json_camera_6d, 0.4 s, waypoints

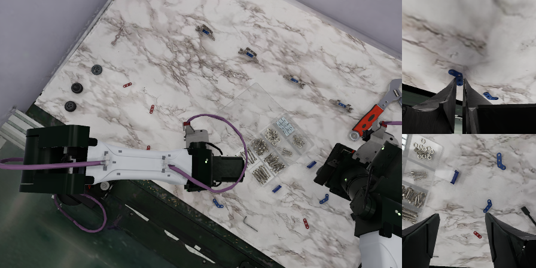R 318 100 637, 20 -25 95, 90 42 -8, 58. L -7 143 743, -1 18 98, 100 -9 3, 8. Camera 770, -1 -19 -98
{"right": {"position": [0.318, 0.100, 0.637], "rotation": [0.380, -0.873, -0.306, 0.904, 0.421, -0.080], "gripper": 0.058}, "left": {"position": [-0.007, 0.143, 0.743], "rotation": [-0.095, -0.979, 0.182, 0.995, -0.091, 0.030], "gripper": 0.008}}

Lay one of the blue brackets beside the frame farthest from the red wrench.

{"right": {"position": [0.318, 0.100, 0.637], "rotation": [0.380, -0.873, -0.305, 0.904, 0.421, -0.080], "gripper": 0.058}, "left": {"position": [-0.003, 0.139, 0.722], "rotation": [-0.088, -0.979, 0.183, 0.996, -0.087, 0.013], "gripper": 0.000}}
